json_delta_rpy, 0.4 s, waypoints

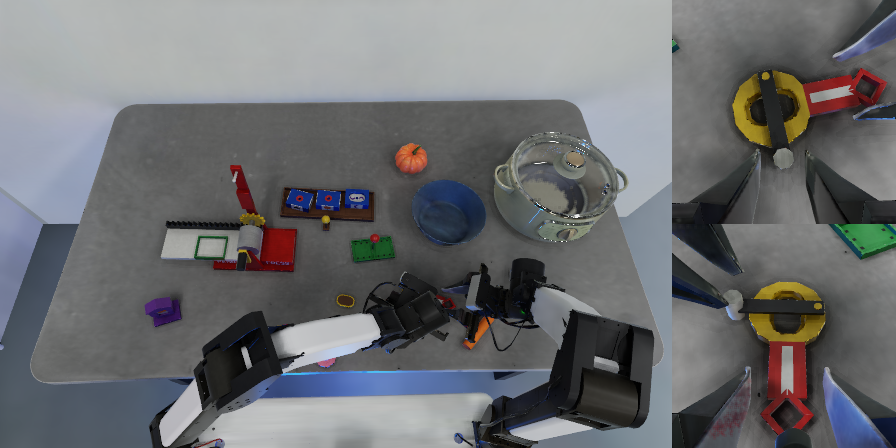R 271 -249 25, 27 70 -66, 93 -36 1, 43. L 251 -168 40, 48 -31 -82, -54 -84 0, 27. Camera -2 3 914, 47 -1 -88, -3 -100 0

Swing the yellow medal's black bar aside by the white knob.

{"right": {"position": {"x": 2.4, "y": 2.6, "z": -12.3}, "rotation": {"roll": -0.4, "pitch": 0.2, "yaw": 0.0}, "grip": 0.42}, "left": {"position": {"x": 1.6, "y": -2.2, "z": -12.1}, "rotation": {"roll": 0.0, "pitch": 0.2, "yaw": -0.6}, "grip": 0.29}}
